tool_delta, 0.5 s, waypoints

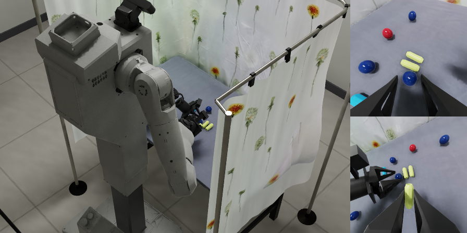R 118 1897 1766, 43 65 62, 57 34 -75, 19. L 127 1956 1872, 71 68 -20, -26 -1 -97, 51. Base. Head 0 57. Camera 1989, 0 72 70, 100 0 0

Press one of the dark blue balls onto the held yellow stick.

R500500500500500500484 L495501509500502501467 B500500500
